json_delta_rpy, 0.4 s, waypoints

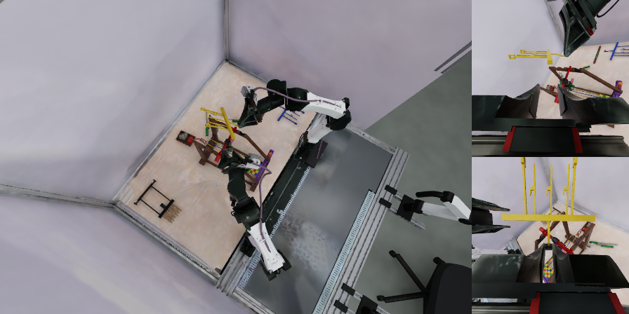R 324 -52 428, 56 80 -21, 72 -60 -35, 15. L 285 90 467, 59 -81 -9, -71 -46 -54, 38. Camera 128 300 1298, 15 -24 -96, -84 -54 1

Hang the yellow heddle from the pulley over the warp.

{"right": {"position": {"x": -0.6, "y": 16.7, "z": -10.4}, "rotation": {"roll": -0.1, "pitch": 1.8, "yaw": -1.4}, "grip": 0.00}, "left": {"position": {"x": -2.2, "y": 2.4, "z": 9.6}, "rotation": {"roll": -1.0, "pitch": -1.0, "yaw": 0.5}}}
